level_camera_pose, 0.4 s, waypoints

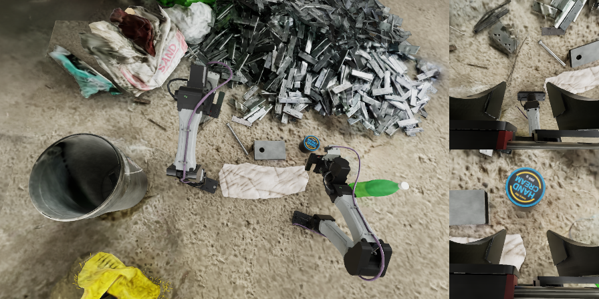R 489 960 203, 4 63 77, 100 0 -5, 87. L -61 738 373, 17 88 44, 94 -1 -34, 87. Camera 1058, 2 97 26, 100 -2 0
R622740301504563577600500495087 L485684343517588544594499466087

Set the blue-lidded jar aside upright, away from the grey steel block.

R622740304504559581600500495087
